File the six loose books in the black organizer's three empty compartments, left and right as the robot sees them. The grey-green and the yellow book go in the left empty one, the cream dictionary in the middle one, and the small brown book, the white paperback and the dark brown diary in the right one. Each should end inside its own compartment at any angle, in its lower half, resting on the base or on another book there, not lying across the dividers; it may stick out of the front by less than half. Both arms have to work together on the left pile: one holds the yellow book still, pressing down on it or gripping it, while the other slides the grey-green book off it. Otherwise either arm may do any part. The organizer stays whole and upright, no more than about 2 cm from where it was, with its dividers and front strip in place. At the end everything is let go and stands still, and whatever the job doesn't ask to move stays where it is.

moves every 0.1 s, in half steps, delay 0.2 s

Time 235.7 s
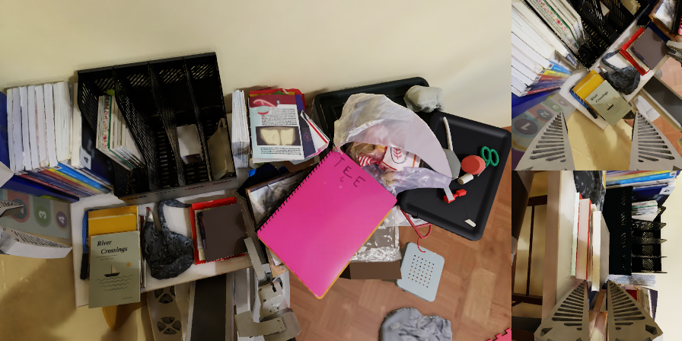C572 R503699266465523591492403521025e594627173 L409636266507600502581495442119e447505207

R504502502498502500484
R504504500498502500484
R504494498
R504482498
R504456496
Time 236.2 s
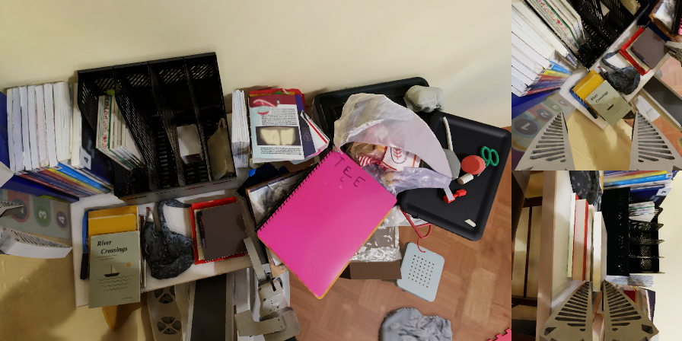C572 R503698267465522591493402521017e595626173 L409636266507600502581495442119e447505207

R504436492500500498486e523462483
R504438496500500498487e519466483
R504458492498500500488
R504476496500500500488
R502488498
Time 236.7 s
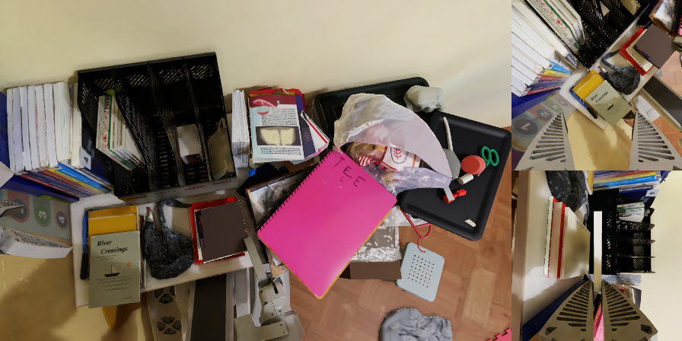C572 R503687266465523591492403522013e597621171 L409636266507600502581495442119e447505207

R500496498
R498496498
R498496498
hold
hold
